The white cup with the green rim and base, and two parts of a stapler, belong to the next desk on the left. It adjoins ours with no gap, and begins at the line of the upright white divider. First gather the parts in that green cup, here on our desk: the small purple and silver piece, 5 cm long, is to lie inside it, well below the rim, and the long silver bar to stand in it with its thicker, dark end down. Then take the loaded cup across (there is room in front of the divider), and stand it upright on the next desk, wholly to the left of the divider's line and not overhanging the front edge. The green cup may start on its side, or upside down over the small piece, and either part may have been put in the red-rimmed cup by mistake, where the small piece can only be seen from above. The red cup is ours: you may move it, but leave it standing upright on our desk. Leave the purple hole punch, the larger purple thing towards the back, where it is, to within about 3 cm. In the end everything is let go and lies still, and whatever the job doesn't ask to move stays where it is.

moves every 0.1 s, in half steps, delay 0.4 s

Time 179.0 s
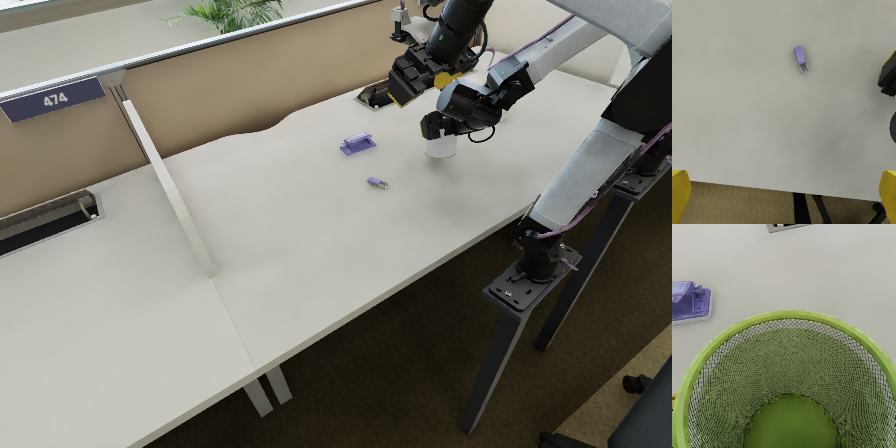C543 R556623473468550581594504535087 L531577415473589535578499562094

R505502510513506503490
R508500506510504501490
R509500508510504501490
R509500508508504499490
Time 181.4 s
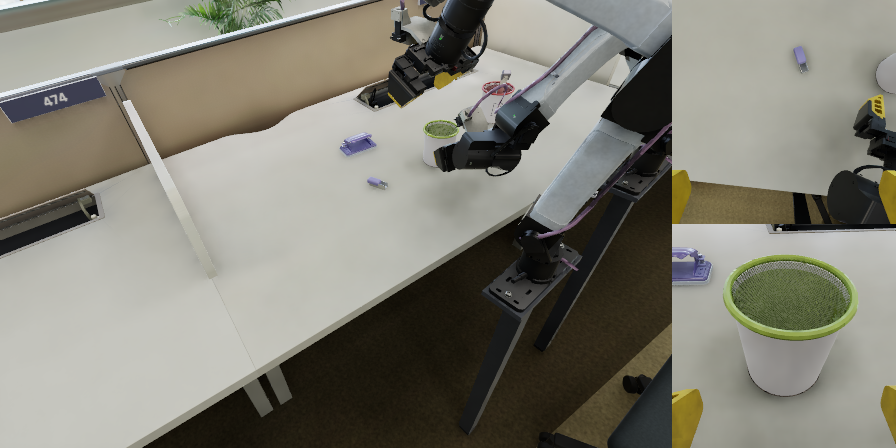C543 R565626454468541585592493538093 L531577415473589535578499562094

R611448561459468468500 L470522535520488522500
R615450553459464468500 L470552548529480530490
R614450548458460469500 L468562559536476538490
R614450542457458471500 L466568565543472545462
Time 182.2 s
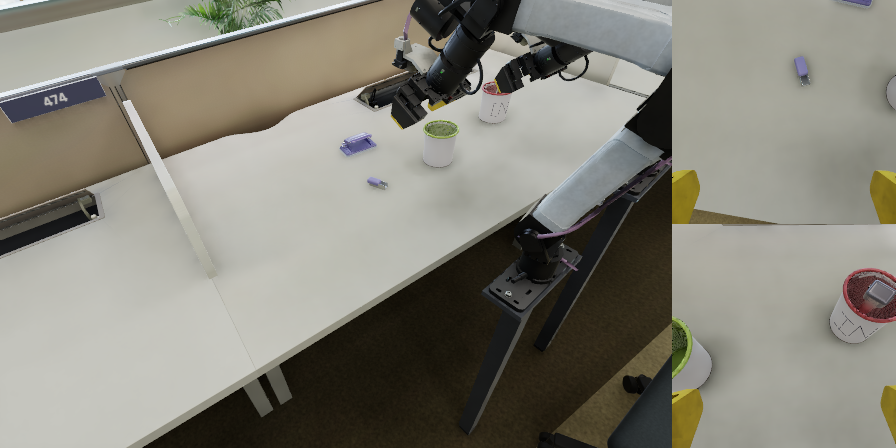C543 R604597482469570564586492550093 L531594422462583540574501567069

R587432521460460492500 L458544574562468550500
R564446520469468497500 L463544571556470545500
R547452522477478502500 L470546563552472541500
R521468497485482505500 L478544544537478531500
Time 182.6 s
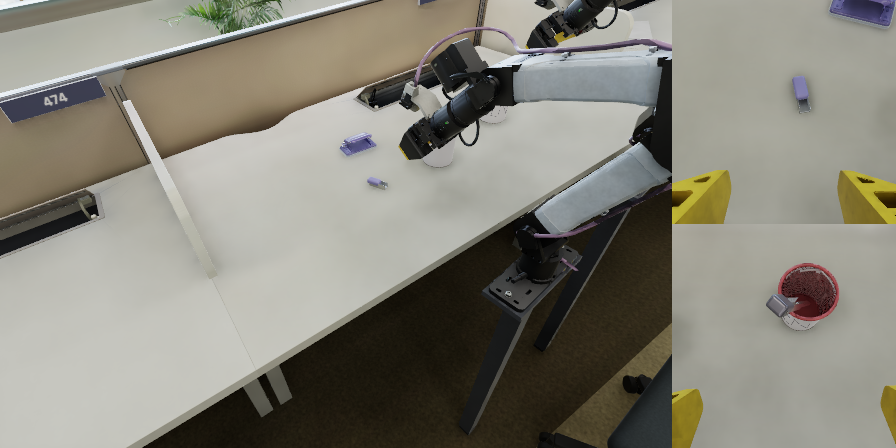C543 R623583497472582549582494556093 L530616430445570546567503574053

R501478480488484508500 L487544531526484522500
R489486470491484511500 L486506520524488518500
R488486474492490512500 L487480515522490514500
R488484480494492513500 L487464510521492513500
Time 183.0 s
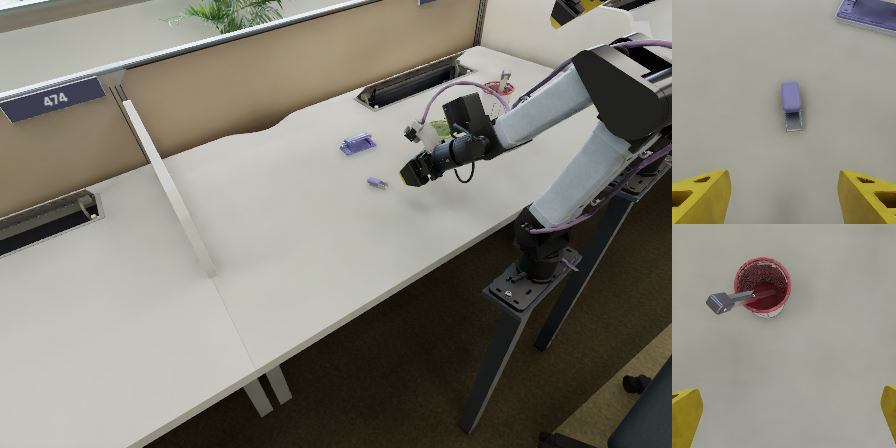C543 R635576507475588540580495560093 L529636437433558547560505580053

R487484481497494513500 L489470507516494509500
R489486485497494513500 L493480502510496506500
R491490489498496509500 L494484500509496505500
R496490492499498507500 L497490497506496505500
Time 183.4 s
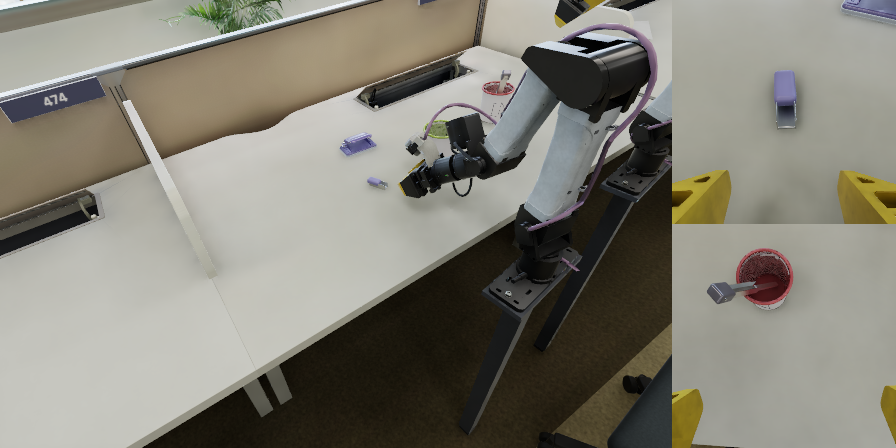C543 R635576505474590536577497563093 L528640439429552548557503582053

R498492496 L498494499
R500496497
hold
hold
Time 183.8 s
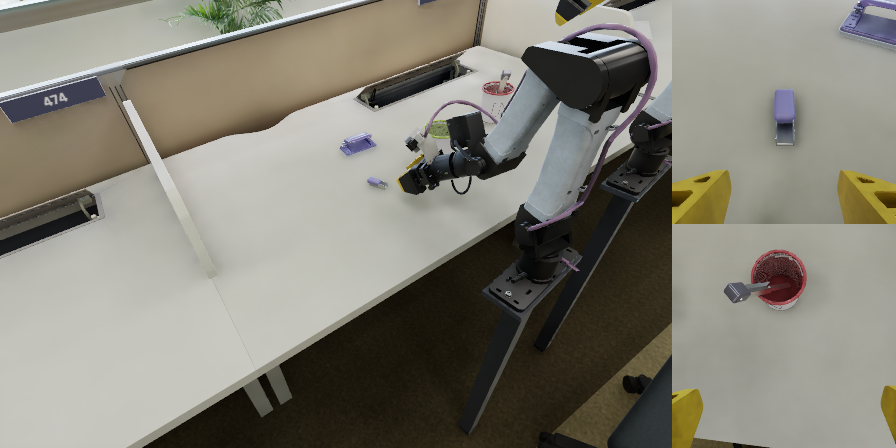C543 R633575503469589534576502565093 L527637440427548549556501583053

hold
L501504498
hold
hold
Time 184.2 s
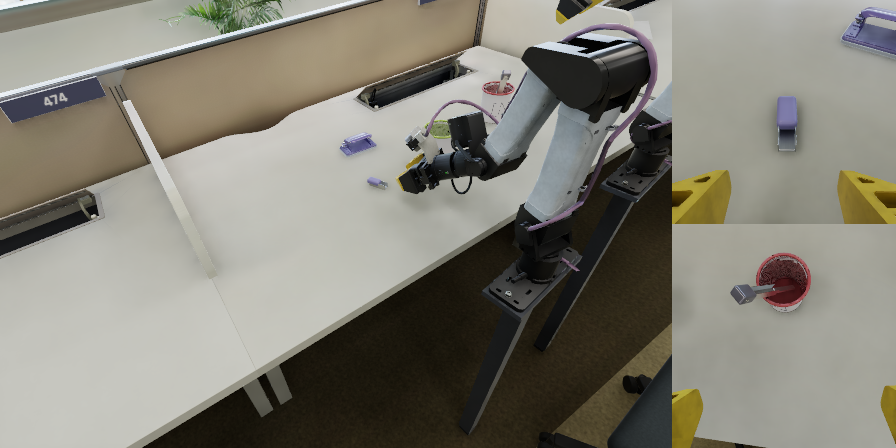C543 R633574503468588534575502566093 L527637440426546549555501583053

hold
L488508514503502500500
L475516529506504502500
L463532537
L451532545506504502500
L451520545507504504500
L458512543507504504500
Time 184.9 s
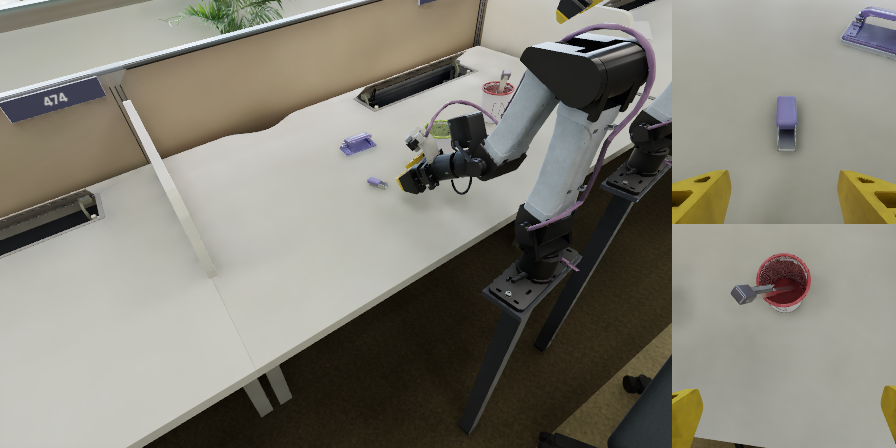C543 R633574503468588534575502566093 L527639440426547548555501583053

L466512534506504502500
L468518528
L475512520
L484504515
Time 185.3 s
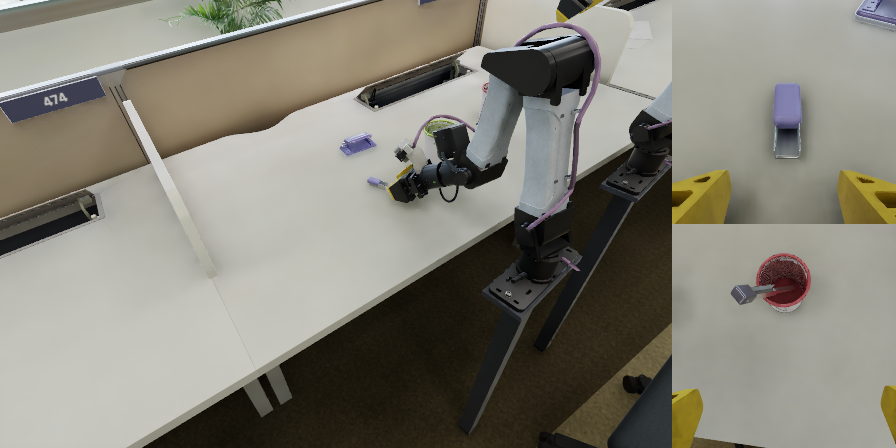C543 R633574503468588534575502566093 L521647444426548547555501584053

L490494515
L491494513
L491496511
L492496509
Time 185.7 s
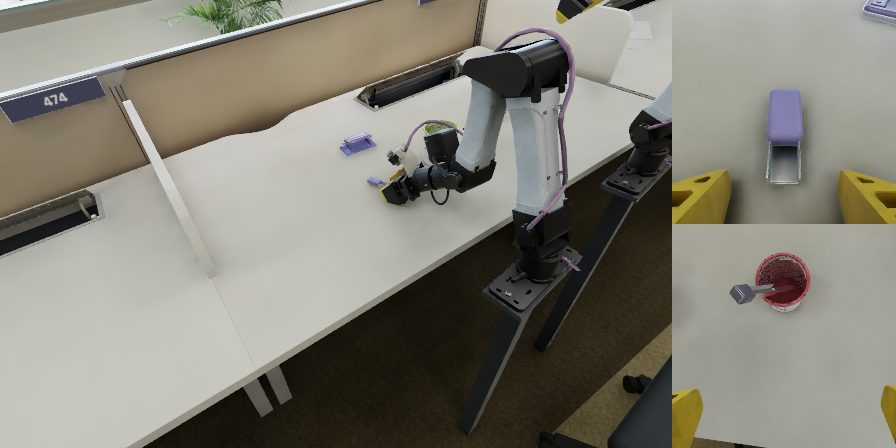C543 R634574503468588534576502565093 L518650446426548547554501584053

L494498508
L496500505
hold
hold
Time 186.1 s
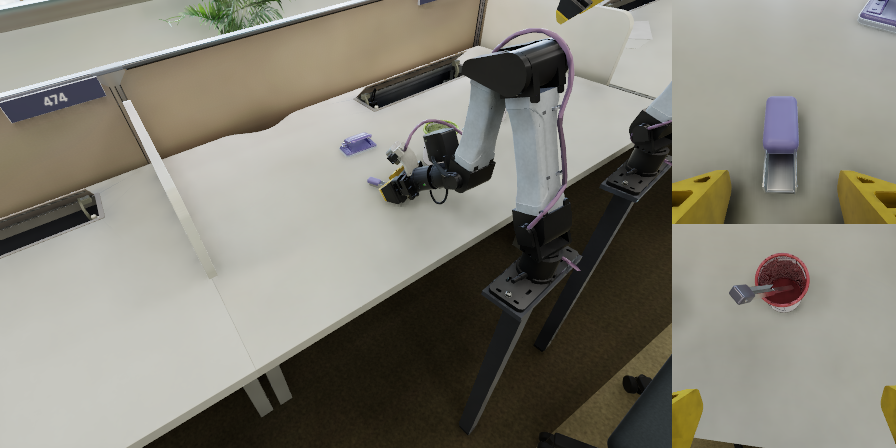C543 R634574503468588534576502565093 L517649447426547549555500583053

hold
hold
L501506496496498499460
L504512493493498496460
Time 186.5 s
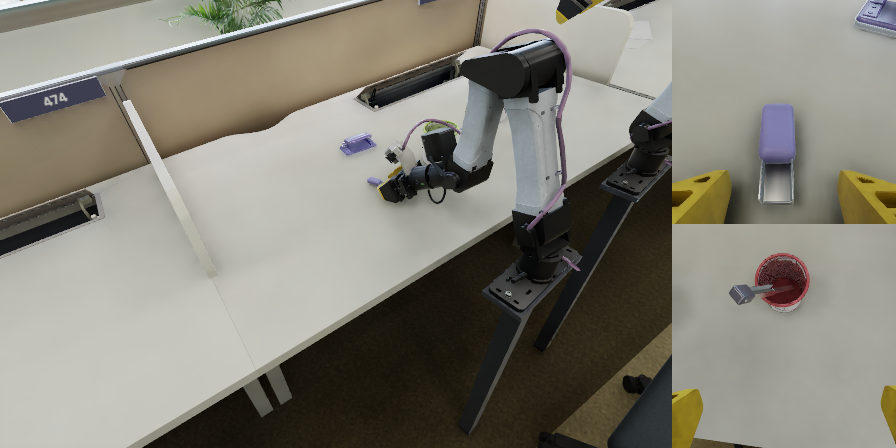C543 R634574503468588534576502565093 L517649448427547549556500583053

L509496487487498491467
L514482478482498487483
L530452473474496478484
L542426475471496473484
